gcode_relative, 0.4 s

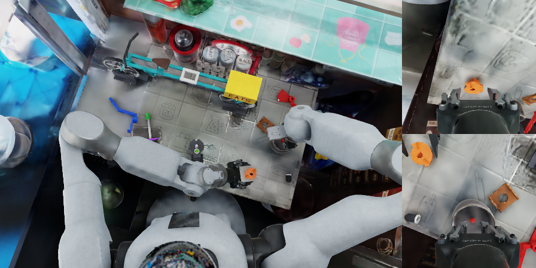R 323 -363 38, 1 -9 -100, 100 9 1, 28. L 205 -229 24, 4 -68 -73, 100 6 0, 59. Camera 160 -41 1182, 17 -1 -98, -6 -100 0

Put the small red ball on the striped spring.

T1 G91 G1 X0.2 Y-0.3 Z-11.6 A0.0 B0.0 C0.0 S27.9
T2 G91 G1 X0.2 Y-1.9 Z-1.6 A0.0 B0.0 C0.0 S58.6
